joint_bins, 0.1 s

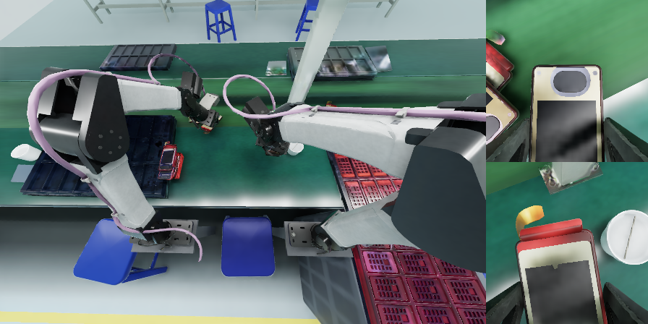R joints 36 97 61 -41 29 56, 317 -128 97, 44 -27 -86, -41 -91 8, 59. L joints -12 118 77 -21 7 12, 465 143 49, 42 -21 -88, -43 -90 1, 54. Camera 22 -20 558, 41 3 -91, 2 -100 -2

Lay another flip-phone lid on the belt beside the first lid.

130 137 138 128 127 125 109 127 128 128 126 132 134 108
